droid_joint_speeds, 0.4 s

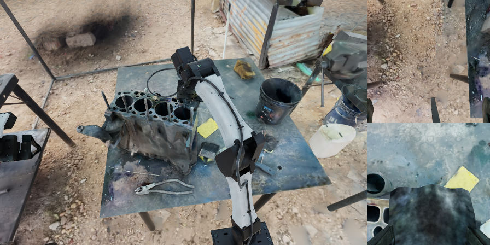R joints 20 119 140 -82 17 30, 460 -195 285, 55 -11 -83, -24 -97 -3, 59. L joints 13 76 99 -83 7 11, 275 353 308, 50 -1 -87, 0 -100 1, 98. Camera -90 -86 799, 63 -9 -77, -14 -99 0

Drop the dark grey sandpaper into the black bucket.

[-0.18, -0.18, -0.20, 0.33, -0.05, -0.17, 0.44, 0.00, 0.00, 0.00, 0.00, 0.00, 0.00, 0.00]
